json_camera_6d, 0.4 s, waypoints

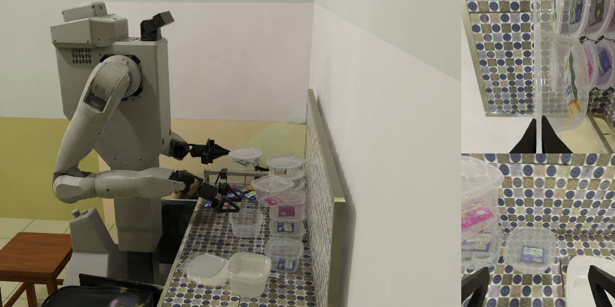R 25 182 1665, 93 38 3, -11 32 -94, 89. L -14 -5 2059, 99 5 -9, -2 94 35, 5. Camera 996, 0 -94 -34
{"right": {"position": [0.025, 0.182, 1.665], "rotation": [0.365, -0.867, -0.339, -0.106, 0.324, -0.940], "gripper": 0.089}, "left": {"position": [-0.014, -0.005, 2.059], "rotation": [-0.102, 0.345, -0.933, -0.019, 0.937, 0.349], "gripper": 0.005}}

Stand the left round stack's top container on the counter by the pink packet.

{"right": {"position": [0.025, 0.181, 1.663], "rotation": [0.365, -0.867, -0.339, -0.106, 0.324, -0.940], "gripper": 0.089}, "left": {"position": [-0.028, 0.147, 2.112], "rotation": [-0.060, 0.344, -0.937, -0.064, 0.935, 0.348], "gripper": 0.000}}
